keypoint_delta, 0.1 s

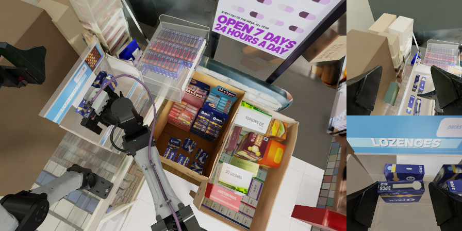R -274 633 227, -91 13 40, 41 1 91, 87. L -322 353 260, 10 8 99, 100 0 -10, 87. Camera 1228, 0 95 30, 100 0 0

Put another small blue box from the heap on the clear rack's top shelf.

R524475484498500497501500505 L500500500500500499500500500
